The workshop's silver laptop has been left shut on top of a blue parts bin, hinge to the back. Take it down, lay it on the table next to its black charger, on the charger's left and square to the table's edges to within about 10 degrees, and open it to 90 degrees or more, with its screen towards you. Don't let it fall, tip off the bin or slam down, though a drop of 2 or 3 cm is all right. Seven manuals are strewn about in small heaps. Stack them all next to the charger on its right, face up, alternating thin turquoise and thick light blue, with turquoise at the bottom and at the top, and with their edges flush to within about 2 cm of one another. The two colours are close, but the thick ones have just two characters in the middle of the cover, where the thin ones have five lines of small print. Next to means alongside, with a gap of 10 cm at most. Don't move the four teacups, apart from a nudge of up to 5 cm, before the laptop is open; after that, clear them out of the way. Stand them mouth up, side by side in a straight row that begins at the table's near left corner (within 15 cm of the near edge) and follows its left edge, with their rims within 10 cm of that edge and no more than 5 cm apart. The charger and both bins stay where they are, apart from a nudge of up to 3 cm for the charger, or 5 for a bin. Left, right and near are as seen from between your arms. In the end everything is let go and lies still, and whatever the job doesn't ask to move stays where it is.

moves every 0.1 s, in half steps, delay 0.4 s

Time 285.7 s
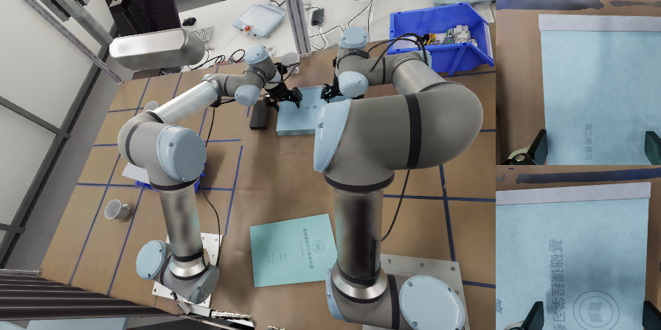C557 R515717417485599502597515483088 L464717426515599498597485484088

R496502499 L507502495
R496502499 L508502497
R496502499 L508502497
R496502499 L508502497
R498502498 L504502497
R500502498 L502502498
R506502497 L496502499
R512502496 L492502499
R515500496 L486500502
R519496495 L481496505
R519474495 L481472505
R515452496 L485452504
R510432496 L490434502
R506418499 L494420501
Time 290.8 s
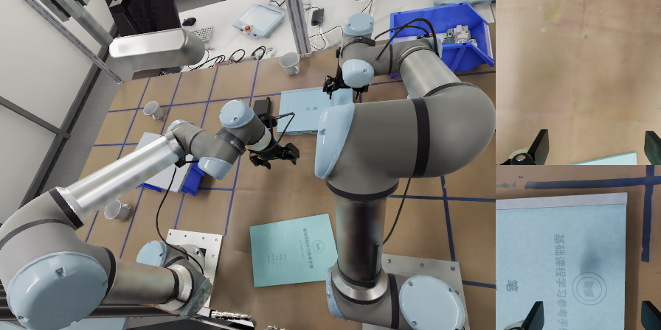C557 R517706416484599502597516483088 L458689344515599499599485496087

L406554325500490498500
L403562335500490498500
L406566353502492498500
L408568365502492498500
L417564383502492498500
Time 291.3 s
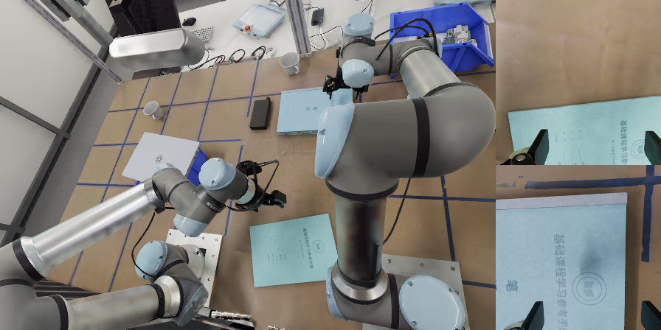C557 R517706416484599502597516483088 L444694310515599500599485502087

L436552415
L457534446
L475520470
L487510484
L495504493
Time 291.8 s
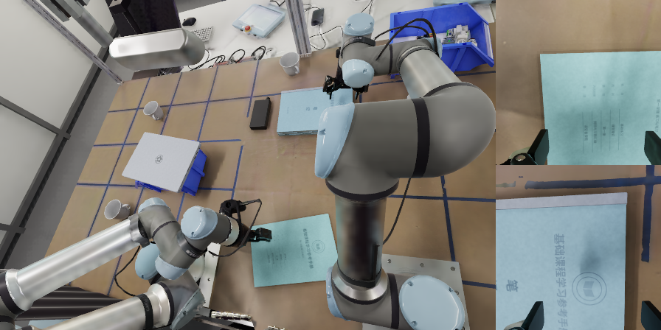C557 R517706416484599502597516483088 L430704288516599501599484507087

hold
hold
R495494493500498500500
R479480471
R457462434500494500500
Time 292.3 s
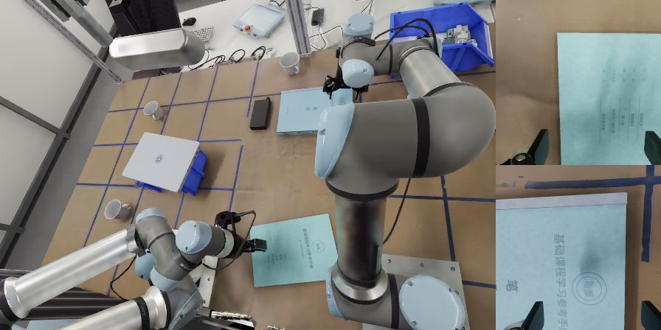C557 R517706416484599502597516483088 L426708282516599501598484508087

R430440388500492500500
R405424337500490500500
R388414287500488500500
R409432320500490500500
R404438286500488500500
R402448250500486500500
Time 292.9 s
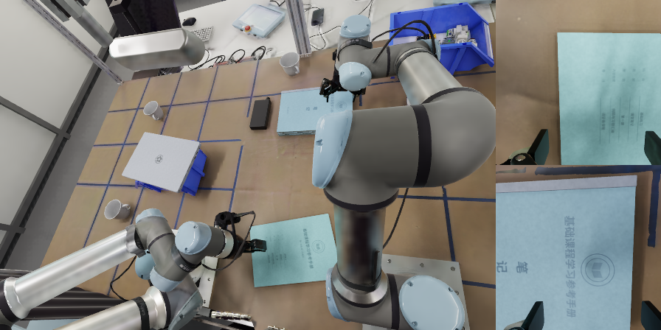C557 R513702410484599502598516485088 L426708282516599502598484508087

R423462295500488500500
R419472256500488500500
R422490225500486500500
R440498275500490500500
R444516246500488500500
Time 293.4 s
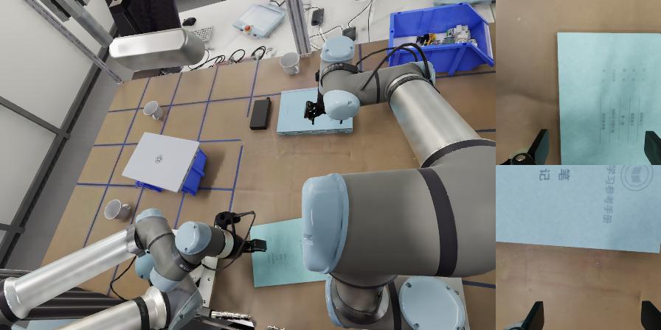C557 R498691379484599501598516491088 L426708282516599502598484508087

R454538230500486500500
R466536285500488500500
R472554270500488500500
R480568270500488500500
R486582269500488500500
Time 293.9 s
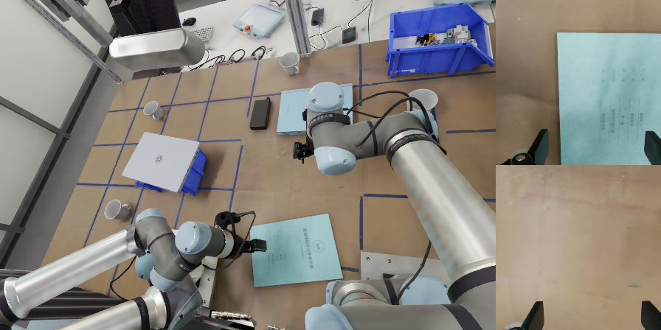C557 R487689343484599500599516497088 L426708282516599502598484508087

R492590283500488500500
R497586316500490500500
R501570364500492500500
R500548413
R500528449
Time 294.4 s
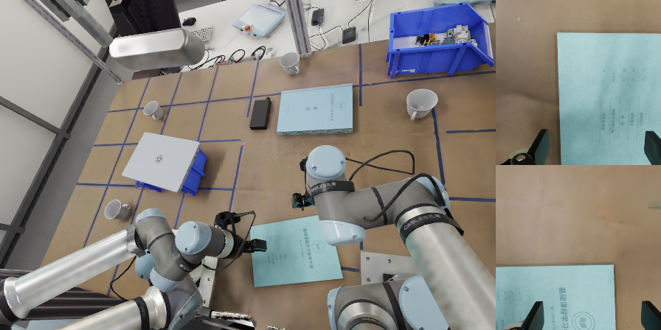C557 R483697307484599499599516504088 L426708282516599502598484508087

R500516474
R500508488
R501504494
R501502496
hold
